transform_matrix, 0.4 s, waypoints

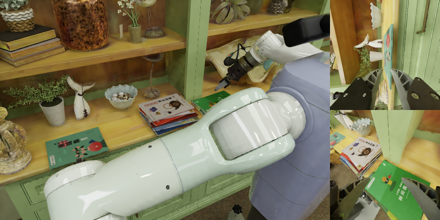R 562 -252 121, 46 45 -76, 56 -81 -15, 78. L 479 445 27, 99 -3 -15, -15 1 -99, 19. Camera -216 481 677, 72 -41 -56, -49 -87 0
right matrix: 0.690 0.561 0.458 0.562 0.361 -0.815 0.453 -0.252 0.627 -0.147 -0.765 0.121; gripper: 0.078
left matrix: -0.029 -0.150 0.988 0.479 -1.000 0.008 -0.028 0.445 -0.004 -0.989 -0.151 0.027; gripper: 0.019

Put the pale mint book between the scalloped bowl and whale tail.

left matrix: -0.040 -0.005 0.999 0.522 -0.999 -0.002 -0.040 0.436 0.002 -1.000 -0.005 0.000; gripper: 0.018
